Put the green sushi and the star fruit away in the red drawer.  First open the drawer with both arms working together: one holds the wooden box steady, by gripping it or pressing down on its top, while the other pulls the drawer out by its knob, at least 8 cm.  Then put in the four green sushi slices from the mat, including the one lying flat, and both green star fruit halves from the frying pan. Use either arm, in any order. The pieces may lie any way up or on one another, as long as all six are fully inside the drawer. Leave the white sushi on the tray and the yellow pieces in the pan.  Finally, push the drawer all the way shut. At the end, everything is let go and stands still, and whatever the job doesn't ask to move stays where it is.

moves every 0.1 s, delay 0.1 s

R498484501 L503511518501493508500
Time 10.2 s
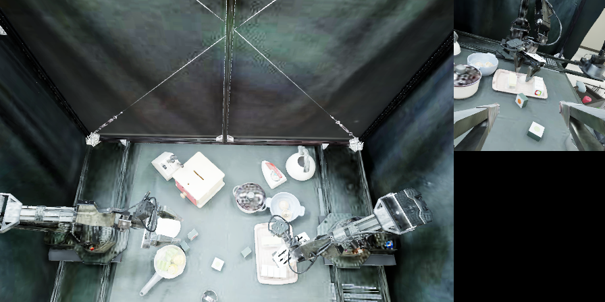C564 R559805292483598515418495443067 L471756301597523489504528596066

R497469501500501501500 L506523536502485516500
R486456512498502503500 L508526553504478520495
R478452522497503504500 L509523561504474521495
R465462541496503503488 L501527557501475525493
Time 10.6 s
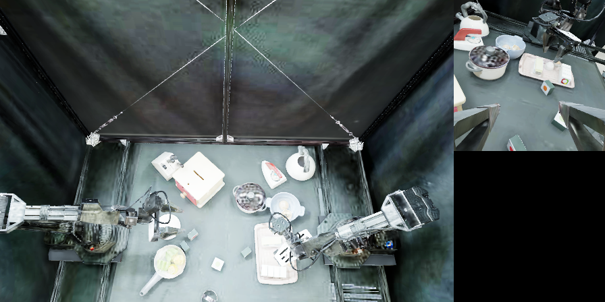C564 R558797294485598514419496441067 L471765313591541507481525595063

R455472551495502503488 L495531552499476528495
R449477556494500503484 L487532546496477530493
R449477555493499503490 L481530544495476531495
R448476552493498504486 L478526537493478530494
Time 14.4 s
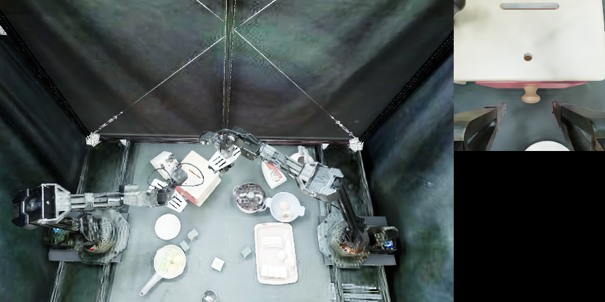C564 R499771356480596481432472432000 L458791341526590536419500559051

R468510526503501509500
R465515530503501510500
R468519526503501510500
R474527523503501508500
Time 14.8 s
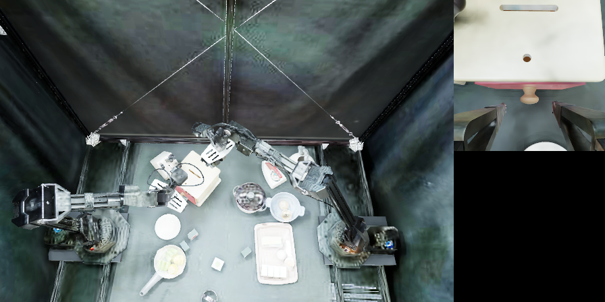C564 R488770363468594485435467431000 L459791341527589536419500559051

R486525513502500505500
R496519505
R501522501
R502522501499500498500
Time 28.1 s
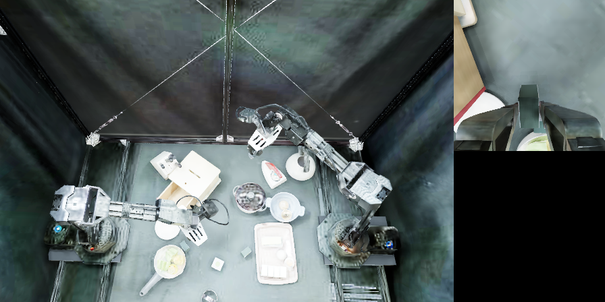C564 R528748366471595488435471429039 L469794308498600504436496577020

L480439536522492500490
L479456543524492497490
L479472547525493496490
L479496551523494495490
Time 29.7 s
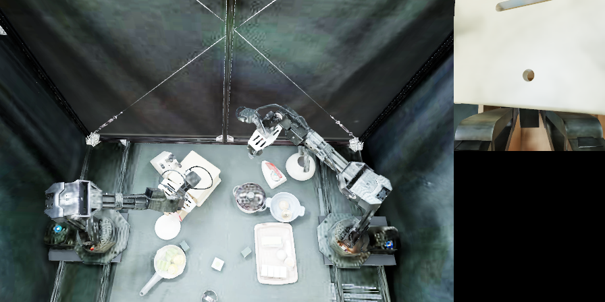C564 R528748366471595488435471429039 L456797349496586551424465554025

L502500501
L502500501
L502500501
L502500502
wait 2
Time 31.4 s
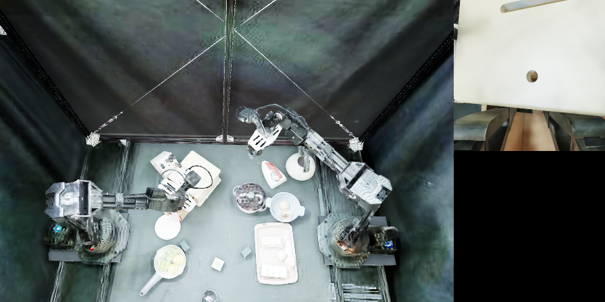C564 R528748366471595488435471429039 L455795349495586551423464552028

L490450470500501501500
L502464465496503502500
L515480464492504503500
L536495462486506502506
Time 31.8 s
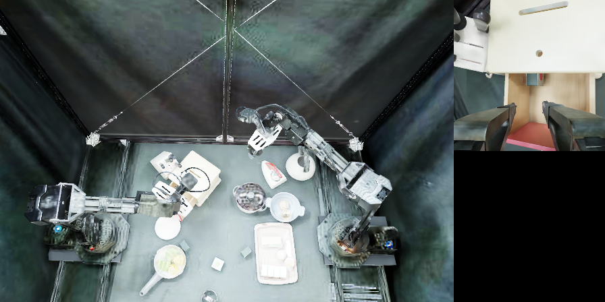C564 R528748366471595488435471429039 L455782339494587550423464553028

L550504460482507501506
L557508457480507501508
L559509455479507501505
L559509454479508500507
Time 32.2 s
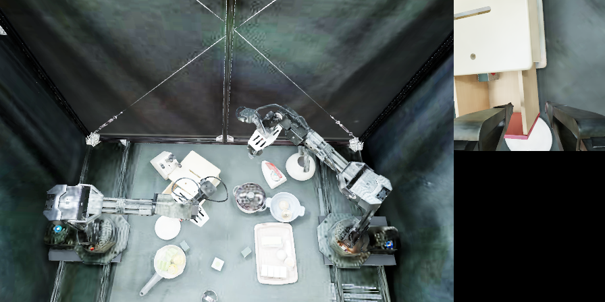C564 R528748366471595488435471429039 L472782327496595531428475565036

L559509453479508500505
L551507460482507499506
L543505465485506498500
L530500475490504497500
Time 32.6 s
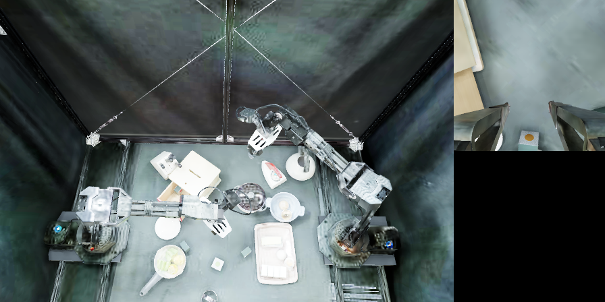C564 R528748366471595488435471429039 L491786313497600509433491574043

L520496482493504497500
L510495488496503498500
L504496492498502498500
L501497494
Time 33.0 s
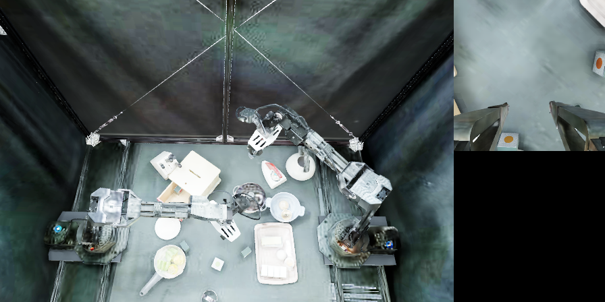C564 R528748366471595488435471429039 L498786309499600502435498576044

L501496495
L501496495
L500496495
L500496496
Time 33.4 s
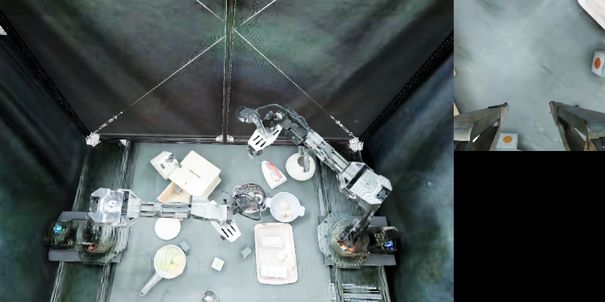C564 R528748366471595488435471429039 L498786308499600502435498576044

L500497497
L500497499
L500497500
L500497500
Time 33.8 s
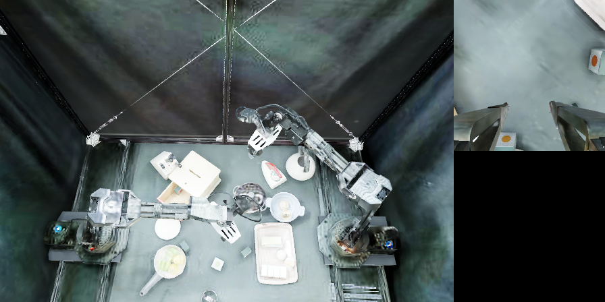C564 R528748366471595488435471429039 L498786307500600502436499577044

L499498500
hold
hold
L499502500
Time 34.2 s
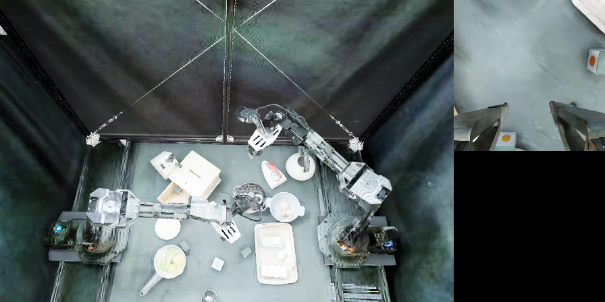C564 R528748366471595488435471429039 L498785307501600502436499577044

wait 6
L507504492500501502500
L514508484500502503500
L527511476500502503500
L535512472500502502500
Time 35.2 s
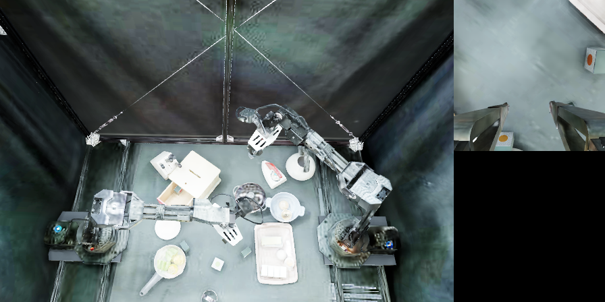C564 R528748366471595488435471429039 L501787305498600502437498578044

L539513472
L540514474500501500500
L539519478500501499500
L538521481500501497500
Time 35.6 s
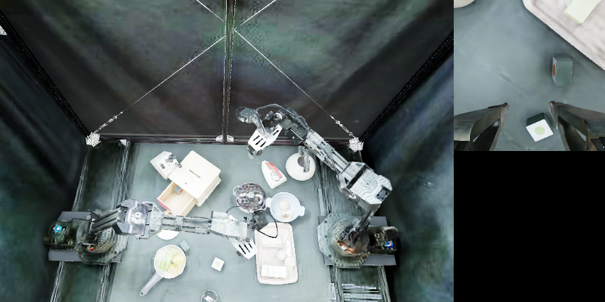C564 R528748366471595488435471429039 L513792295497600502440497580044

L530526486499500496500
L523531490499500496500
L512529496500499498500
L504527499500499500500
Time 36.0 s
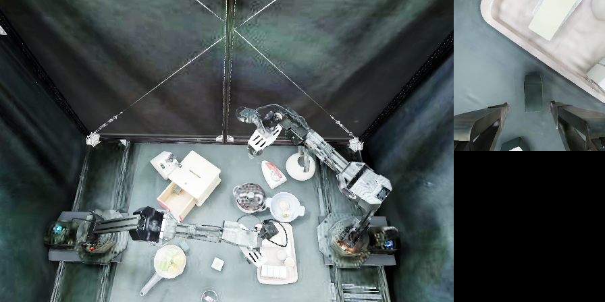C564 R528748366471595488435471429039 L522802291500600501441499581044

L500518500500499501500
L496515501
L499503501
L502493501500499499500
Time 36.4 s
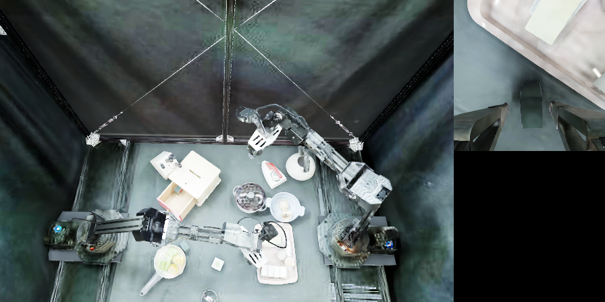C564 R528748366471595488435471429039 L522807291499600501441499581044

L503491499500499499460
L504492500500499498460
L504493500500499498469
L504493500500499498480
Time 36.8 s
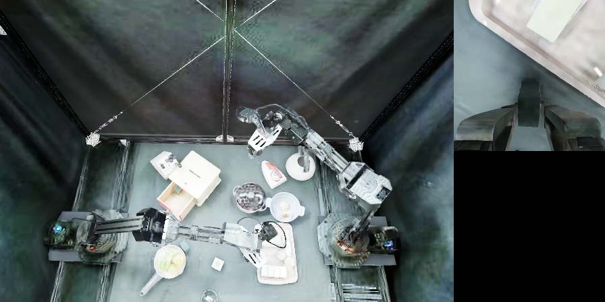C564 R528748366471595488435471429039 L522807291498600501441498581020

L504493500500499498481
L504493500500499498481
L504493500
L503494500
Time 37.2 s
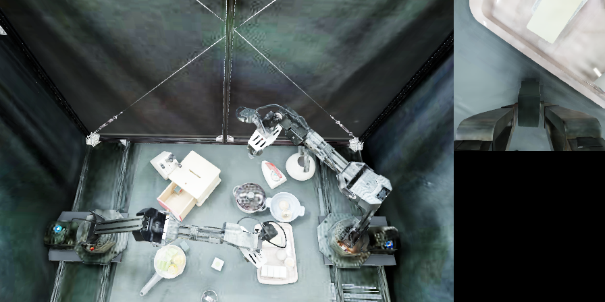C564 R528748366471595488435471429039 L522806291499600501440498580020

L502496499
L501497500
L501497500
L501497500
hold
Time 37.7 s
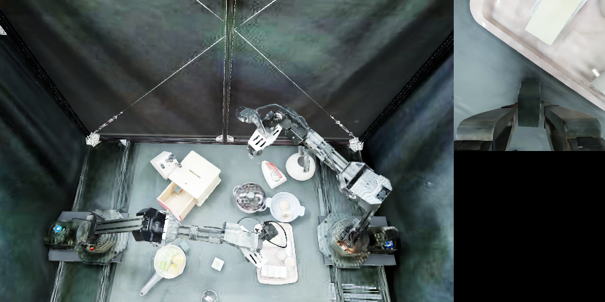C564 R528748366471595488435471429039 L523806291499600501440499580020

hold
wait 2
L498485502500500499490
L497470503500499498490
L492465509501498494490
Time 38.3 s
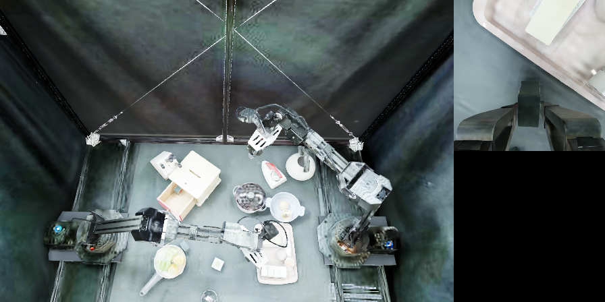C564 R528748366471595488435471429039 L523802291501600501440500580020

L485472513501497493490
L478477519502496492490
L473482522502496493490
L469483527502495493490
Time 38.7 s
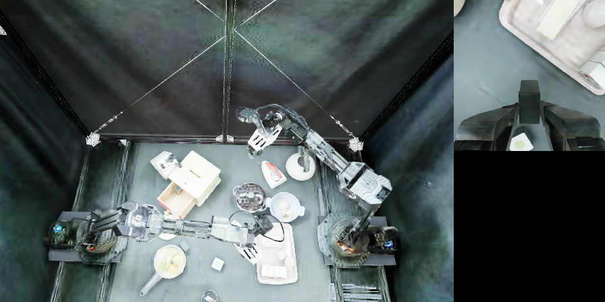C564 R528748366471595488435471429039 L518790293511599503439505579014

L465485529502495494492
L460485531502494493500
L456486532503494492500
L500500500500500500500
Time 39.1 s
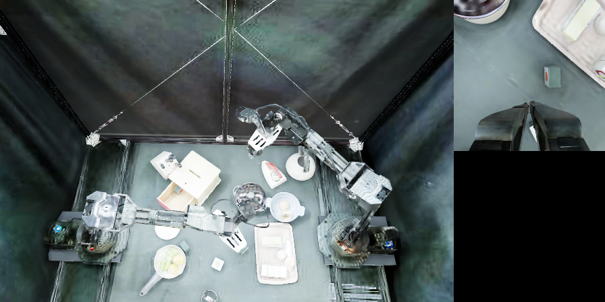C564 R528748366471595488435471429039 L507780302522597506435511575000

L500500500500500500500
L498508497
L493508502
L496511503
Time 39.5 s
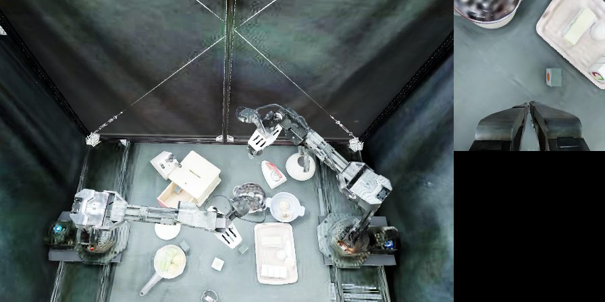C564 R528748366471595488435471429039 L506776303526596506435513575000

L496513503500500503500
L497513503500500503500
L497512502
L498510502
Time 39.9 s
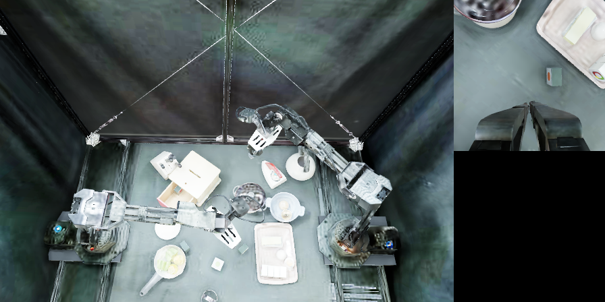C564 R528748366471595488435471429039 L506777303526596506435513575000

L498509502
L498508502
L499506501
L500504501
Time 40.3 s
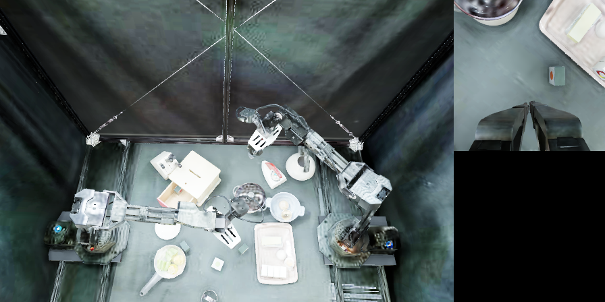C564 R528748366471595488435471429039 L505778303525597506435512575000

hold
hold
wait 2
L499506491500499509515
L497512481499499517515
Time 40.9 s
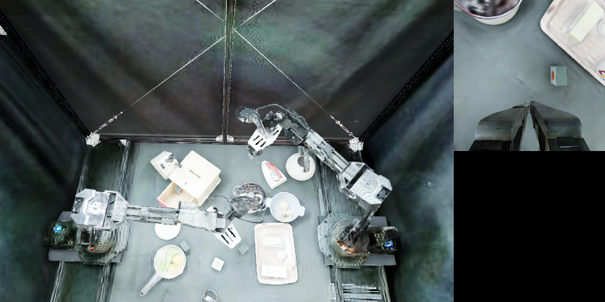C564 R528748366471595488435471429039 L505780303523597506434511575001

L503509474498499518525
L510504469497500514516
L515501472497500510521
L516500475498499508514
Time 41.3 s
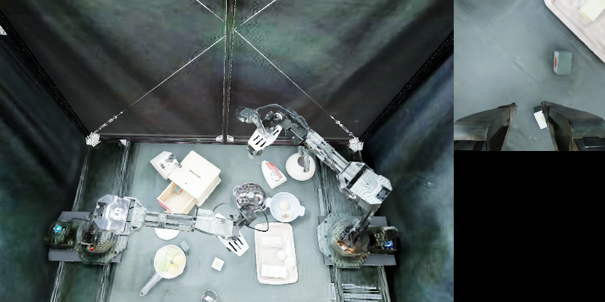C564 R528748366471595488435471429039 L505784297502600504432498574030

L516496480498499503512
L516491482498500499506
L512490488498500497500
L507491492
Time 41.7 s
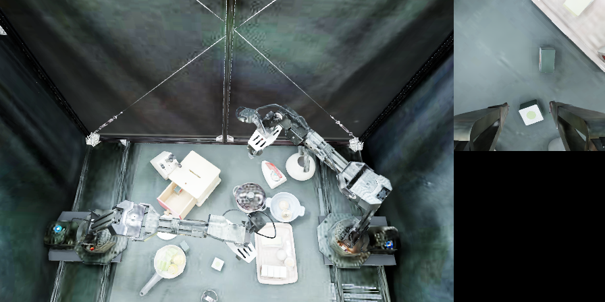C564 R528748366471595488435471429039 L510785292497600502432496573045

L503493494
L502493495
L502494495
L502494495
L502494495
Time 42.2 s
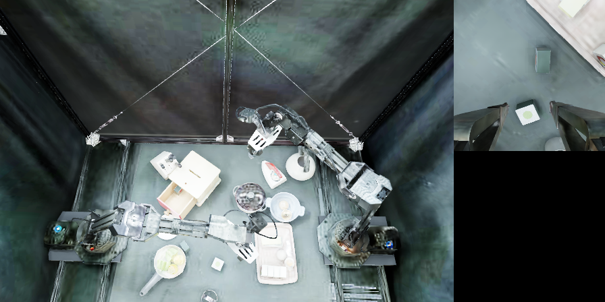C564 R528748366471595488435471429039 L511784291497600501432497573045

L501495496
L500497498
L500497499
L501497501
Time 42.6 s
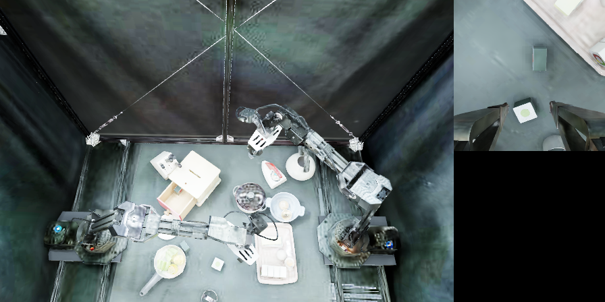C564 R528748366471595488435471429039 L511784290498600501432498573045

L501497500
L501497501
L500498500
L500498500
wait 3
L511512504500500499500
L522525508500500498500
L527547510501500498500
L526561514
L514557512
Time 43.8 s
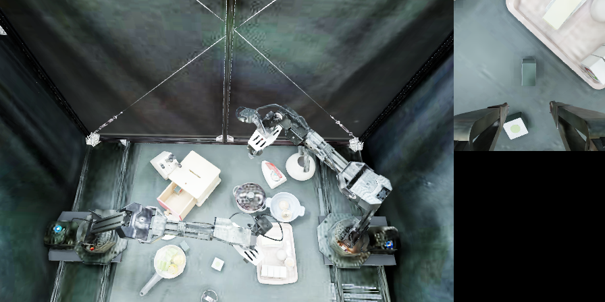C564 R528748366471595488435471429039 L518791290502600501432501573045

L503551510501500503500
L496538507500500504500
L492531506500501506500
L494516506501500504500
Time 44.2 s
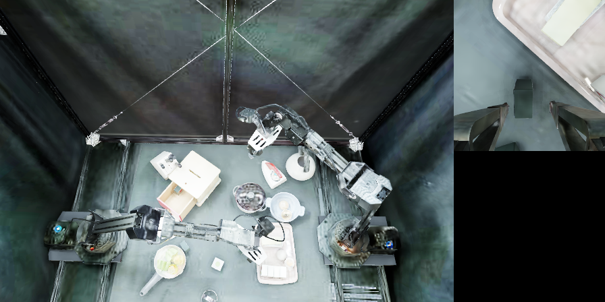C564 R528748366471595488435471429039 L521803292502600501432501573045

L497504505500500502500
L497503505500500501460
L498503505500500501460
L498503505500500501468
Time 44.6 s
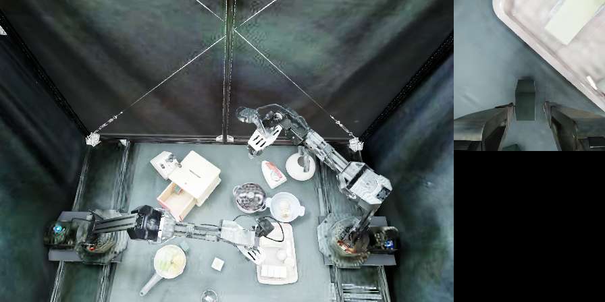C564 R528748366471595488435471429039 L521804292501600501432500573026

L498503505500500501480
L498503505500500501480
L498503505500500501480
L497503504
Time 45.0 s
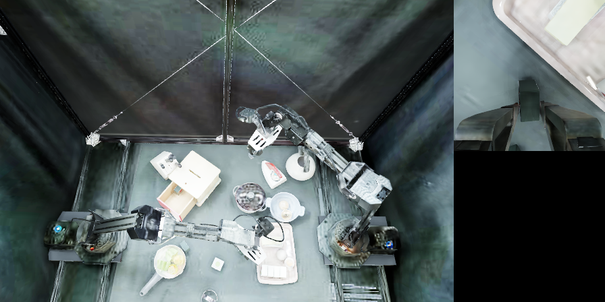C564 R528748366471595488435471429039 L521804292501600501432500574021

L498503504
L498503504
L498503504
L499503503
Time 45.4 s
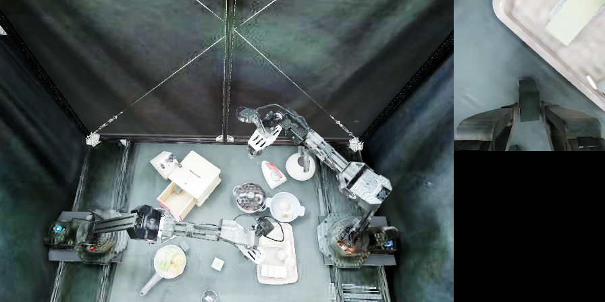C564 R528748366471595488435471429039 L521804292501600501433500574021

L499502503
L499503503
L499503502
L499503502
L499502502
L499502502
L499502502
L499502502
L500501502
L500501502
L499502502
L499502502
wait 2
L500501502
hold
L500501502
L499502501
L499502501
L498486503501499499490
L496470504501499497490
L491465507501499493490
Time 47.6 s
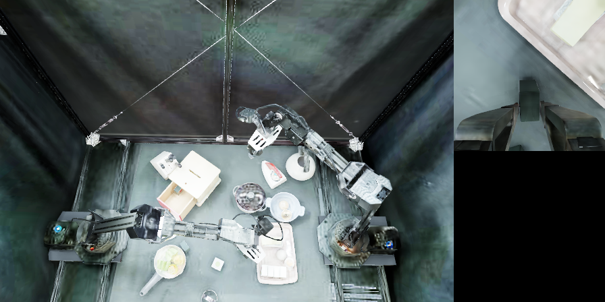C564 R528748366471595488435471429039 L519804294499600502432498573021

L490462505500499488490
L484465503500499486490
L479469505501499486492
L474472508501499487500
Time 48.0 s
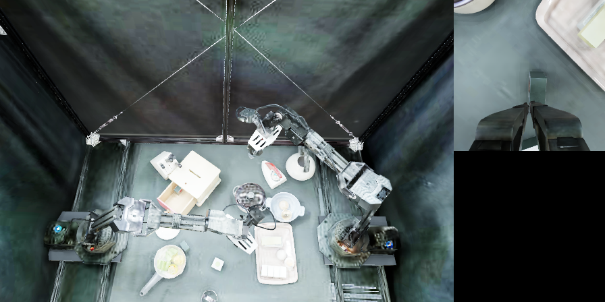C564 R528748366471595488435471429039 L513796301507600504430502571000

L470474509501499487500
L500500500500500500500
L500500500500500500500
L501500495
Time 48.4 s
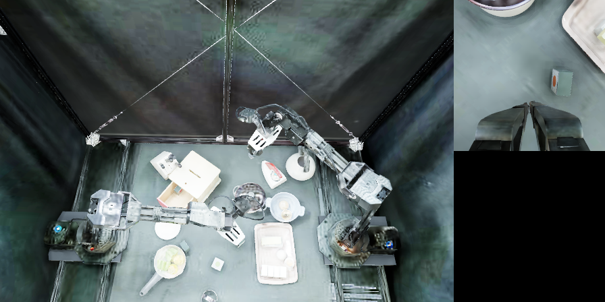C564 R528748366471595488435471429039 L505792307513599507428505569000

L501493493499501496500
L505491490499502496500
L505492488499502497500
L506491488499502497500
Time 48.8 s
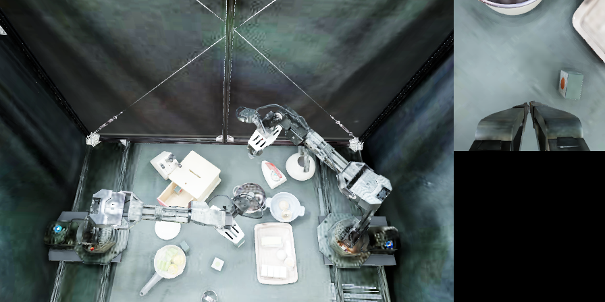C564 R528748366471595488435471429039 L504794308512599507427504569000

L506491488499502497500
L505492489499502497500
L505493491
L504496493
